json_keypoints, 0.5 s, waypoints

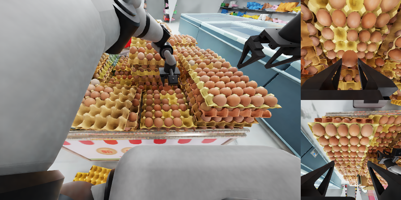R 361 -278 379, 30 0 -95, 0 100 0, 89. L 510 -32 188, 1 0 -100, -4 100 0, 42. Base. Camera 64 60 526, 69 1 -73, 1 -100 -1
{"right": {"points": [325.7, -278.5, 493.3, 361.4, -332.9, 378.6, 361.6, -223.7, 378.9]}, "left": {"points": [508.1, -31.7, 308.4, 508.3, -0.9, 188.3, 510.9, -63.2, 188.5]}, "base": [0.0, 0.0, 0.000]}

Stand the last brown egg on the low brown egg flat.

{"right": {"points": [325.5, -278.6, 493.3, 361.4, -332.8, 378.6, 361.5, -223.7, 379.0]}, "left": {"points": [509.6, -57.4, 300.5, 508.3, -29.1, 180.4, 511.4, -87.2, 180.7]}}
